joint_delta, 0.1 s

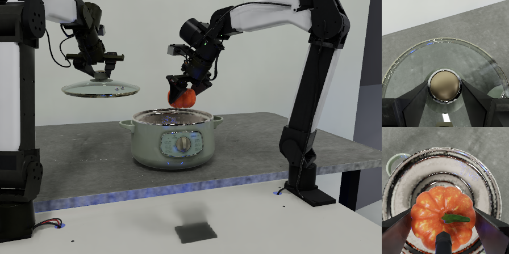R joints 38 78 68 -45 2 1, 292 -94 187, 45 32 -83, 58 -82 0, 78. L joints -23 100 97 -38 -3 0, 464 112 245, 68 -24 -69, -36 -93 -3, 45. Camera -613 173 334, 92 -30 -24, -31 -95 0

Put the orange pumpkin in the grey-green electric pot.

R499566474590498499459 L500500500500500500455
